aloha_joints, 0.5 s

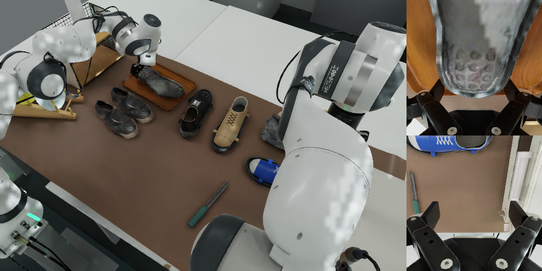R joints 4 2 -6 -93 -2 86 0, 532 -427 318, -16 -1 -99, 0 -100 1, 87. L joints -3 50 -9 -65 31 113 78, 771 446 23, 3 37 -93, -100 9 0, 87. Camera -6 -375 965, 51 31 -80, 52 -85 1
[-0.052, 0.870, -0.162, -1.132, 0.546, 1.967, 1.356, 1.00, 0.062, 0.036, -0.098, -1.617, -0.028, 1.501, -0.007, 1.00]

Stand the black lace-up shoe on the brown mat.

[-0.052, 0.811, -0.182, -1.069, 0.513, 1.839, 1.344, 1.00, 0.062, 0.036, -0.098, -1.617, -0.028, 1.501, -0.007, 1.00]
